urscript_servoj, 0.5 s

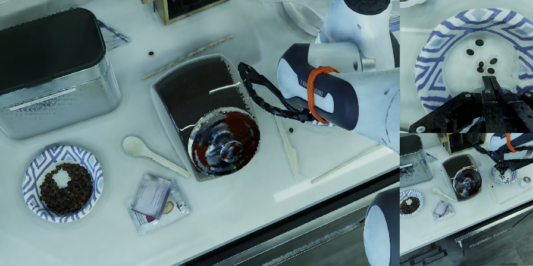R joints -1 21 3 -122 -2 144 -22, 579 18 30, 1 0 -100, -43 90 -1, 4. Camera 105 267 1118, 33 0 -94, -1 -100 0
servoj([-0.0223, 0.3629, 0.0515, -2.1243, -0.0430, 2.5097, -0.3922])
rq_move(244)

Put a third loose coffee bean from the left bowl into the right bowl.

servoj([-0.0286, 0.3873, 0.0546, -2.0969, -0.0394, 2.5028, -0.4144])
rq_move(254)
